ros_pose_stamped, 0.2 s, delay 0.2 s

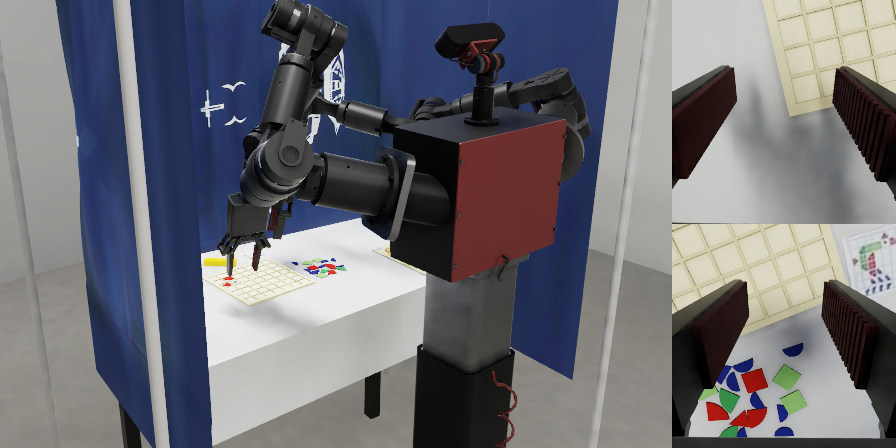R 609 16 117, 15 16 -97, 93 -35 9, 44. L 488 204 96, 32 -7 -95, -23 -97 -1, 59. Camera -997 1147 850, 72 -60 -34, -64 -77 0
right_pose: {position: {x: 0.6085, y: 0.0161, z: 0.1165}, orientation: {x: -0.813, y: -0.571, z: -0.110, w: 0.021}}
right_gripper: {position: 0.0443}
left_pose: {position: {x: 0.4880, y: 0.2043, z: 0.0961}, orientation: {x: 0.980, y: -0.112, z: 0.165, w: 0.015}}
left_gripper: {position: 0.0588}

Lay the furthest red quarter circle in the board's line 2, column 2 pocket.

finished: true
